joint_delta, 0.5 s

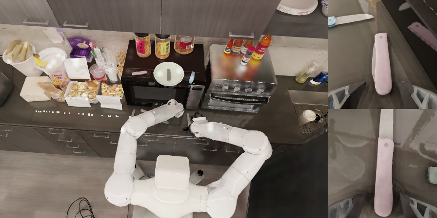R joints 24 -53 -46 -106 147 20 -39, 459 -129 12, 33 7 -94, 21 -98 0, 37. L joints 1 -87 27 -54 -162 -36 88, 553 154 20, 22 61 -76, 94 -34 0, 38. Camera -84 34 1216, 50 3 -87, 10 -100 2

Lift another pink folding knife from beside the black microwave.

R500500500500500500500501 L517492498524499495491501
